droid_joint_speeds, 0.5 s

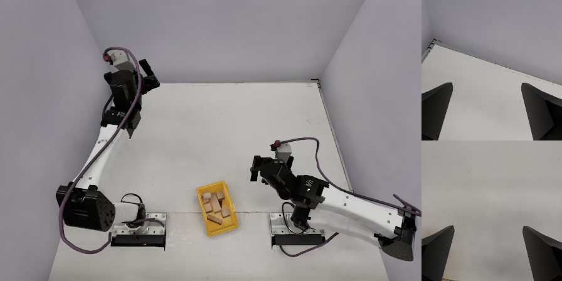R joints 59 41 28 -36 39 49, 175 -175 134, 80 13 -58, 7 -99 -13, 92. L joints -8 75 70 -3 -17 -13, 435 284 359, 97 17 -15, 20 -95 25, 92. Camera -169 29 963, 50 0 -87, 0 -100 0

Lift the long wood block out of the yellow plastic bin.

[0.74, 0.58, 0.29, -0.43, 0.19, 0.78, 0.00, 0.00, 0.00, 0.00, 0.00, 0.00, 0.00, 0.00]
